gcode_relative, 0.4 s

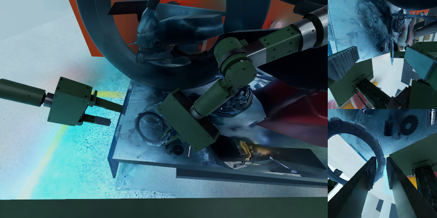R 364 -10 120, -1 48 -88, -65 -67 -36, 19. L 418 154 170, 12 -80 -59, -3 -59 80, 86. Base. Head 0 52. Camera 141 -2 556, 62 -1 -79, -1 -100 0

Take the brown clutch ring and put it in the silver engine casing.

T1 G91 G1 X0.0 Y0.0 Z0.0 A0.0 B0.0 C0.0 S0.0
T2 G91 G1 X-16.9 Y-66.6 Z-12.7 A-6.6 B3.9 C-3.2 S86.0
